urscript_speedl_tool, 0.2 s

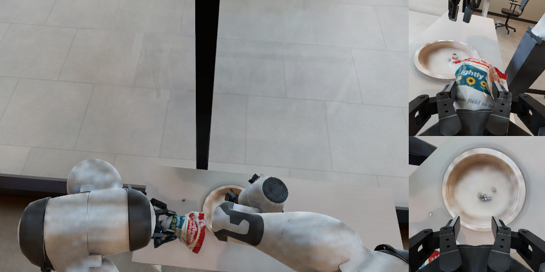R 131 1080 315, -19 97 13, 75 23 -63, 47. L -90 1112 277, 88 47 -10, -2 -17 -99, 52. Camera 1240, 2 87 49, 100 -2 0

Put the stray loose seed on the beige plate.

speedl(in_tool([-0.042, -0.090, 0.041, -0.13, 0.04, 0.30]), a=5) # right
rq_move(114) # right
speedl(in_tool([-0.050, 0.030, -0.044, -0.08, 0.30, 0.01]), a=5) # left
rq_move(218) # left
